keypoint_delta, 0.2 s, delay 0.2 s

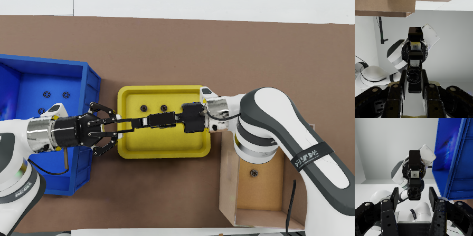R -77 563 30, -99 0 -11, 0 100 -1, 55. L -98 564 25, 99 1 11, -11 1 99, 23. Camera 862, 4 100 8, 100 -4 0

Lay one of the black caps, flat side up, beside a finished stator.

R500500500500505500500495500 L501500500502499478497499524
